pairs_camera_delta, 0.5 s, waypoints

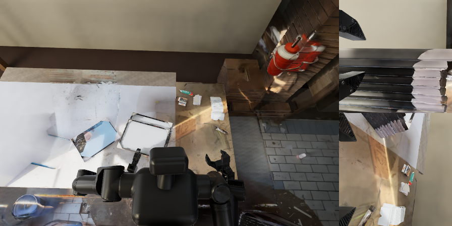R 308 275 1300, -22 -47 86, 97 -22 13, 103. L -224 282 1361, 29 -84 46, -3 47 88, 58. Camera 1538, 2 -47 -88

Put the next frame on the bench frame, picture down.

L: position x=+7 y=-20 z=+9 rotation rx=+0.5 ry=+0.1 rz=-0.1 grip=-1
